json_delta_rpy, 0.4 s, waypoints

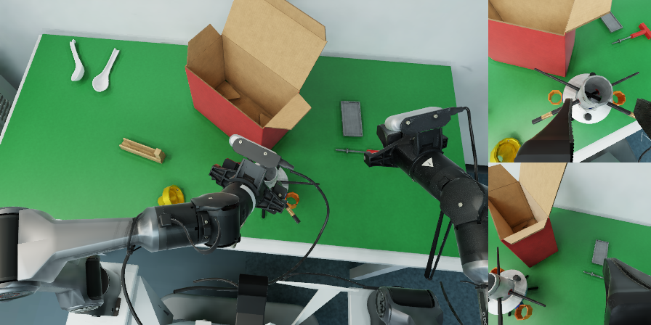R 294 -242 256, 77 27 -57, 33 -94 0, 0. L 211 -15 195, 57 -27 -78, -43 -90 0, 72. Camera -30 1 861, 38 2 -93, 7 -100 0

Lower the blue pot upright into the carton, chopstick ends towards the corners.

{"right": {"position": {"x": 1.2, "y": -0.8, "z": -3.1}, "rotation": {"roll": 0.0, "pitch": 0.5, "yaw": -0.5}}, "left": {"position": {"x": 27.1, "y": -16.1, "z": -37.7}, "rotation": {"roll": -0.2, "pitch": 0.0, "yaw": 0.0}}}
